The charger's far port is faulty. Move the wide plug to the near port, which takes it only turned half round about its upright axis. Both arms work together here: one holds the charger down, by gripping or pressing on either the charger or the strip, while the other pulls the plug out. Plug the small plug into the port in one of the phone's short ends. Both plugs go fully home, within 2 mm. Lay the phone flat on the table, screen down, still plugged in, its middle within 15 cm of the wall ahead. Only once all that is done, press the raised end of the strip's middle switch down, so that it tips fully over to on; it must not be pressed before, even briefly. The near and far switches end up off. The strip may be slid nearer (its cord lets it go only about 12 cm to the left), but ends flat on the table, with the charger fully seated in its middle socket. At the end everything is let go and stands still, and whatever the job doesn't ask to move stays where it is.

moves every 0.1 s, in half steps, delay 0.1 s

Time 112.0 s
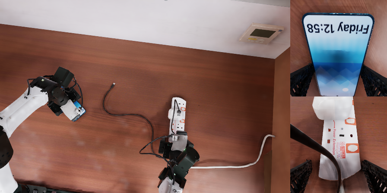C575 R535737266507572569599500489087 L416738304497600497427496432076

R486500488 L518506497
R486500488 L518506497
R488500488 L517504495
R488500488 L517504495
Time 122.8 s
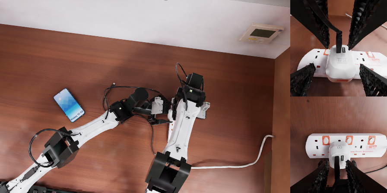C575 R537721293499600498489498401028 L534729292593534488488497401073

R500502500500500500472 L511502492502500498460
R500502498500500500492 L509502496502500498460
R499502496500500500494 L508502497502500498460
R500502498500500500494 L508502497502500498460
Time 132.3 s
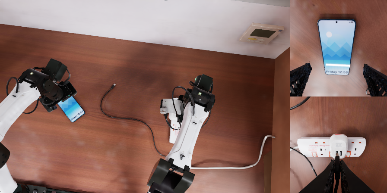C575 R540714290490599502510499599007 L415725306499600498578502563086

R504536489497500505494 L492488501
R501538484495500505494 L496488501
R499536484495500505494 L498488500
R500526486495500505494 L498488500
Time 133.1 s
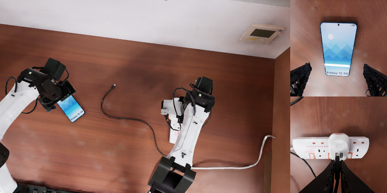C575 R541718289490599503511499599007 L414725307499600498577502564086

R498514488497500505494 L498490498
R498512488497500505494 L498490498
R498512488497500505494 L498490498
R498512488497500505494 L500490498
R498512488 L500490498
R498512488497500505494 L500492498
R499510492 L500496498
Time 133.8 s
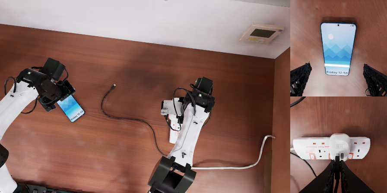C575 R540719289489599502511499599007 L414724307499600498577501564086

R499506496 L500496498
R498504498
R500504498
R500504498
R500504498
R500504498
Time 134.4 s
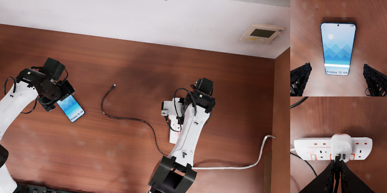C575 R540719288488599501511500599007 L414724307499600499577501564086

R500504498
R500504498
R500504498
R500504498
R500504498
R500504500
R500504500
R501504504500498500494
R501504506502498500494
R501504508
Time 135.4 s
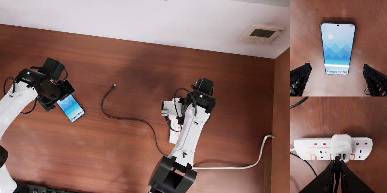C575 R540719288488599502510500599007 L414723307500600499577501564086

R499504508502500500494
R499504508
R500504510504500497494
R499504508
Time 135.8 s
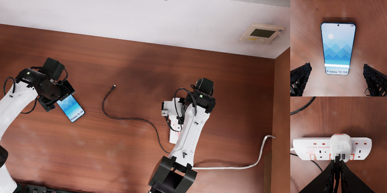C575 R541719288488599502510499599007 L414723307500600499577501564086

R499504506
R500502502
R504502499
R508504499500502500494
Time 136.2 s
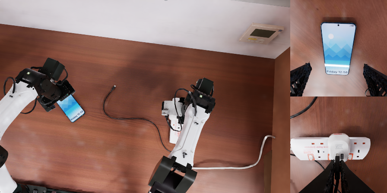C575 R541720289489599503510498599007 L414723307500600499577501564086

R510504498
R510504498
R508502499
R506502499
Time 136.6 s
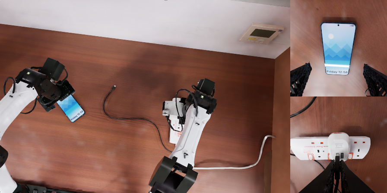C575 R541720289488599504511497599007 L414723307500600499577501564086

R506502499
R506504499499502492494
R504504499498502488494
R502504498497502484494
R504502497496502480494
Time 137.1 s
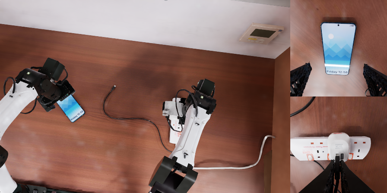C575 R541720289488599505511497599007 L414723307500600499577501564086

R502502498494502477494
R502504498494502477494
R501510496495504481494
R499514496494504487494
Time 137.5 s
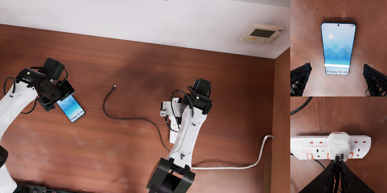C575 R541720289495600505510496599007 L414723307500600499577501564086

R499514496494504491494
R501512496494502491494
R502506498495502493494
R502506498495502493494
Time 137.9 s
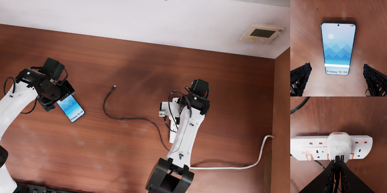C575 R541721289497600504510496599007 L414723307500600499577501564086

R502506498495502493494
R502506498495502493494
R502506498495502493494
R502506498495502493494
R502506498495502493494
R502506498497502494494
R502506498
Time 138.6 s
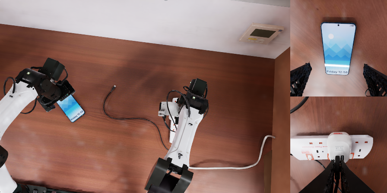C575 R541721289499600503511497599007 L414723307500600499577501564086

R502506498
R502506498
R502506498
R502504498
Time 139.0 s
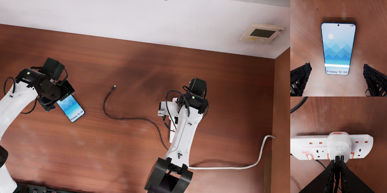C575 R541721289500600503511497599007 L414723307500600499577501564086

R500500500
R500500500500500500524
R500500500500500500524
R500500500500500502515
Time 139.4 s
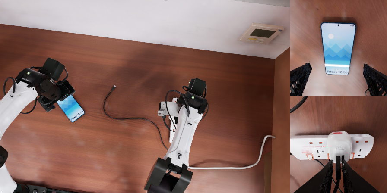C575 R541722289501600502511498599021 L414723307500600499577501564086

R499496504
R497496505
R497496505
R463488509
R429478513
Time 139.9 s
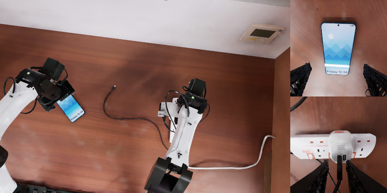C575 R541722288502600501511499599029 L414723307500600499577501564086

R392468523509514504500
R377456530518530507500
R385450537526558510500
R392448546535578514500
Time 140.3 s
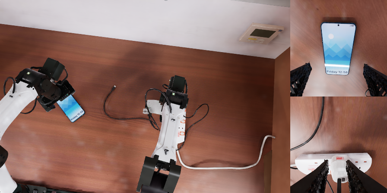C575 R525723291502600501516499599029 L414723307500600499577501564086

R400456544536590520500
R401462540535594524500
R403462538533596525500
R405462537533598527500
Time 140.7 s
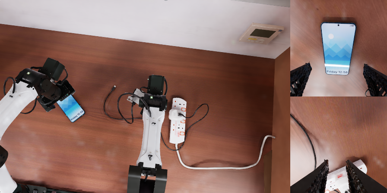C575 R510722298503598517553484583029 L414723307500600499577501564086

R409462539535598524500
R416462539534600522500
R422468538534600522500 L496524501
R424472540534600522500 L494546501
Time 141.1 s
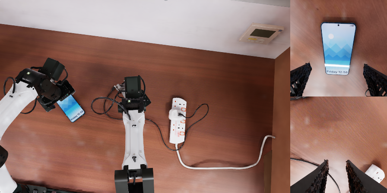C575 R493721304505595531584479549029 L414724307499600499577501564086

R427482537534602522500 L492556499
R428494539532602521500 L492554499
R429508545532600519500 L492550499
R430506553536598518500 L492548499
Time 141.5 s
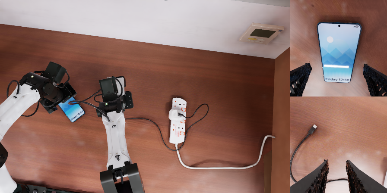C575 R479723309516591539598481504029 L414730306500600500576500564086

R438496554538592518500 L494546499
R446490550537584516500 L494546499494500503500
R457486544533572514500 L494546499494500503500
R464484539531560513500 L493548497492500503500
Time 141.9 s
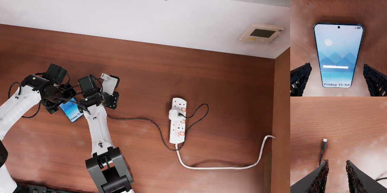C575 R467728314529587541592487462029 L414733307500600501576499564086

R475480533524544512500 L493544495492502503500
R481478530522532508500 L493540497492502503500
R488476524515520505500 L493534497494500503500
R491478520511512504500 L494532499494500503500
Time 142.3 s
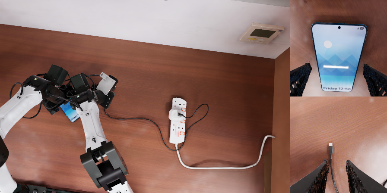C575 R464729317535584541582494443029 L414735306500600501576499564086

R493478516509506503500 L493532497494500503500
R493478516509504503500 L493530497494502503500
R493480516507502503500 L493530497494502503500
R492480514507500503500 L494528499494502503500
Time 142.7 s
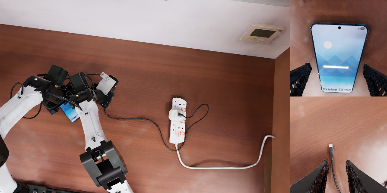C575 R464729318536584541580496440029 L414736306500600501576499564086

R490480514507500503500 L494528499494500503500
R492480514506500501500 L494528499494500503500
R492480514506500501500 L494528499494500503500
R490480514507500503500 L496528499494500501500
R490480514507500503500 L496528499494502501500
R490480514507500503500 L496524499
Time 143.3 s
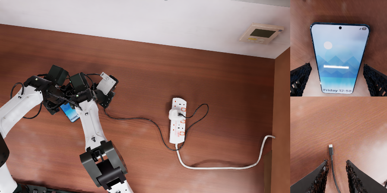C575 R464729318536583541579496439029 L414737306500600500576500565086

R490480514507500503500 L496518501
R490480514507500503500 L496518501
R490480514506500501500 L498518498
R492480514506500501500 L498518498
R494488509 L498518498
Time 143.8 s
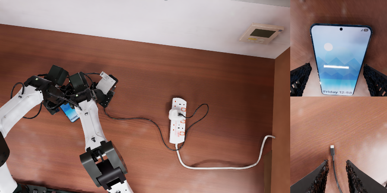C575 R463728319536583543579497439029 L413737306500600500576500565086

R497494505 L498518498
R497494505 L498518498
R497494505 L498516498
R497494505 L500510498
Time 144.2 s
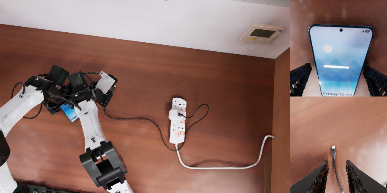C575 R463727319536583543579497439029 L413738306499600499576501564086

R497494505 L500506498
R498494502 L500506498
L500506498
L500506498
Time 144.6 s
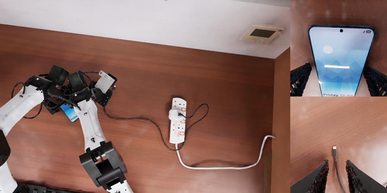C575 R463726319536582544579498439029 L413738306499600499577501564086

L500506498
L500506498
L500506498
L500506498
L502506498
L500506498
R499522508500490500500 L500506498498498502460
R501544516500482500500 L500506498498498500460
R506562511496478499500 L499514496496498503460
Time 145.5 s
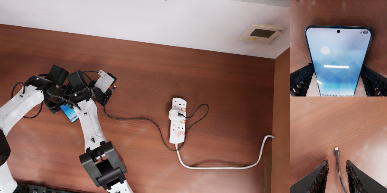C575 R461726322534581548580501440029 L413739307500600500577500564075

R516574497487480494500 L499522496496498503460
R517566495485484497500 L497522494496498503460
R520558496487490498500 L497522494
R520546496490494500500 L499522494
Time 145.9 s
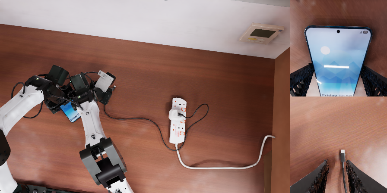C575 R461733324531580551585501447029 L413739307500600500577500564075

R517542495490496500500 L497522494
R517536493490496500500 L497522494
R515532493490496502500 L497522494
R513526496492496501500 L497522494
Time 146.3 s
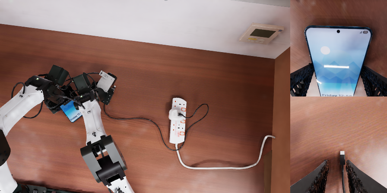C575 R462736324531581550585499448029 L413739307500600500577500564075

R513522496494496501500 L497522494
R513522494494498501500 L497522494
R513522492492498501500 L497522494
R515522491492498501500 L497522494
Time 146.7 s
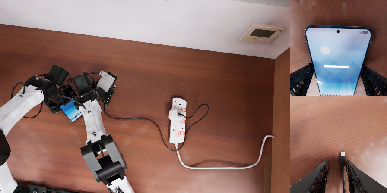C575 R462736325531581550585499448029 L413739307500600500577500564075

R515522491492498501500 L497522494
R515522491492498501500 L497522494
R515522491492498501500 L497522494
R515522491492498501500 L497522494
R511520492494498501500 L497522494
R505514493 L497522494
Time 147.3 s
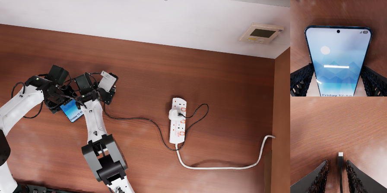C575 R463738324531582549585499448029 L413739307500600500577500564075

R501510494 L497522494
R501510494 L497522494
R501510494 L497522494
R501510492 L497522494
R501510494 L497522494
R501510494 L497522494
R501510492 L497522494
R501508492 L497522494
R503510491 L497522494
R501510494 L497522494
R501508492496498501470 L497522494
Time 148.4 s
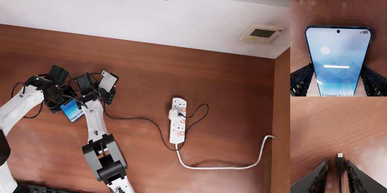C575 R463738324530582549586499448029 L413739307500600500577500564075

R501508492496498501470 L497522494
R503510491496500499491 L497522494
R503510491496500499491 L497522494
R503508491496500501491 L497522494
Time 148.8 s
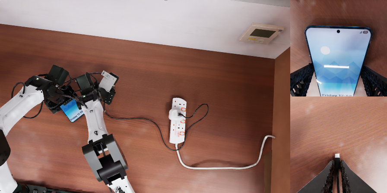C575 R463738325530582549586499449009 L413739307500600500577500564075

R496480480496490501491 L499522494
R488450470496482501491 L497522494
R471442438498458500491 L497522494
R451432419502438502491 L497522494
R432434404505420503491 L497522494
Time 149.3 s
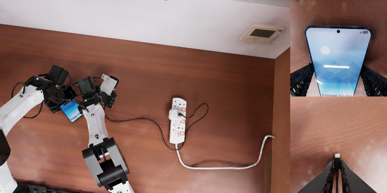C575 R464737318526583549590497457009 L413739307500600500577500564075

R417440397505408503491 L499522494
R416456391502402502491 L499522494
R419468387500400500491 L497522494
R417472387502400502491 L497522494
